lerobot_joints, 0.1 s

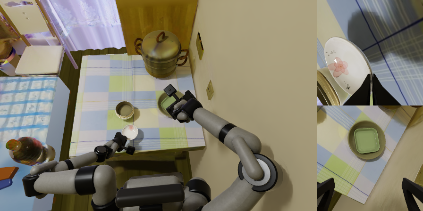R joints -134 47 -117 -109 114 36 11, 396 -152 369, 56 2 -83, 50 -81 32, 89. L joints -43 73 -86 -122 -37 16 -13, 342 159 61, 48 -34 -81, -65 47 -59, 2. Camera -12 -24 1161, 46 -3 -89, -8 -100 -1
{"right_j1.pos": -133.7, "right_j2.pos": 47.2, "right_j3.pos": -116.6, "right_j4.pos": -108.6, "right_j5.pos": 113.9, "right_j6.pos": 35.7, "right_j7.pos": 10.5, "right_grip.pos": 99, "left_j1.pos": -43.1, "left_j2.pos": 73.3, "left_j3.pos": -86.3, "left_j4.pos": -121.7, "left_j5.pos": -37.5, "left_j6.pos": 15.6, "left_j7.pos": -13.0, "left_grip.pos": 3}

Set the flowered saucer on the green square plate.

{"right_j1.pos": -133.7, "right_j2.pos": 47.2, "right_j3.pos": -116.6, "right_j4.pos": -108.6, "right_j5.pos": 113.9, "right_j6.pos": 35.7, "right_j7.pos": 10.5, "right_grip.pos": 99, "left_j1.pos": -44.5, "left_j2.pos": 74.0, "left_j3.pos": -86.4, "left_j4.pos": -123.4, "left_j5.pos": -36.7, "left_j6.pos": 15.9, "left_j7.pos": -14.4, "left_grip.pos": 0}
